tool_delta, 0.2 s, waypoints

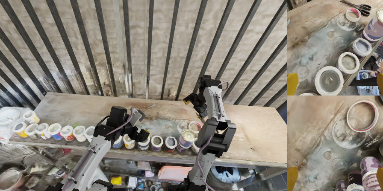R 306 670 507, -5 99 17, 55 16 -82, 94. L -4 646 375, 69 60 41, 61 -17 -77, 94. Camera 872, 1 73 68, 100 -1 0

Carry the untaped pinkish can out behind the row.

R518489508501497522500 L505523528484506513500
